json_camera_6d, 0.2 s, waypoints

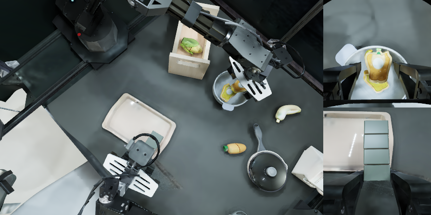R -52 151 630, 29 -26 92, 85 51 -13, 37. L 256 -74 689, 19 13 97, 48 85 -21, 54. Camera 710, -1 -22 -97
{"right": {"position": [-0.052, 0.151, 0.630], "rotation": [0.437, -0.821, -0.368, 0.850, 0.510, -0.129], "gripper": 0.037}, "left": {"position": [0.256, -0.074, 0.689], "rotation": [0.858, -0.503, -0.104, 0.475, 0.854, -0.211], "gripper": 0.054}}

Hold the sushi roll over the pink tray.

{"right": {"position": [-0.052, 0.151, 0.630], "rotation": [0.436, -0.821, -0.368, 0.850, 0.510, -0.130], "gripper": 0.021}, "left": {"position": [0.255, -0.076, 0.679], "rotation": [0.858, -0.503, -0.104, 0.475, 0.854, -0.212], "gripper": 0.055}}
